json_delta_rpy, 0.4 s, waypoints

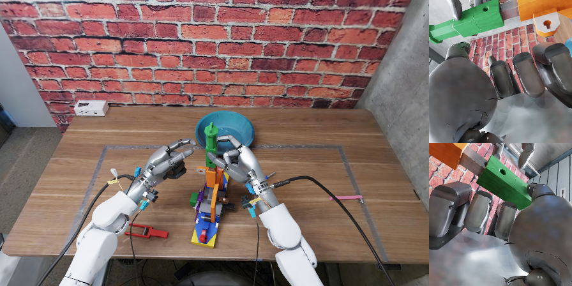R 504 25 334, 20 94 26, -98 20 3, 25, tips -19 -139 246, -17 -174 247, -3 -137 150, 18 -140 143, 34 -151 127. L 526 83 308, 4 -93 37, 91 -12 -40, 37, tips -48 142 238, -46 187 238, -19 146 142, 0 150 131, 19 159 122. Camera 41 8 890, 66 1 -75, 2 -100 0

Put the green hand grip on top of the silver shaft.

{"right": {"position": {"x": 0.4, "y": 0.5, "z": -13.1}, "rotation": {"roll": 0.0, "pitch": 0.2, "yaw": 0.1}, "grip": 0.00, "thumb": {"thumb_x": 0.0, "thumb_y": 0.1, "thumb_z": 0.0}, "index": {"index_x": 0.1, "index_y": 0.2, "index_z": -0.1}, "middle": {"middle_x": -0.1, "middle_y": -0.1, "middle_z": -0.1}}, "left": {"position": {"x": 0.2, "y": 0.3, "z": -0.1}, "grip": 0.42, "thumb": {"thumb_x": -0.1, "thumb_y": 0.1, "thumb_z": 0.0}, "index": {"index_x": 0.1, "index_y": -0.2, "index_z": 0.0}}}
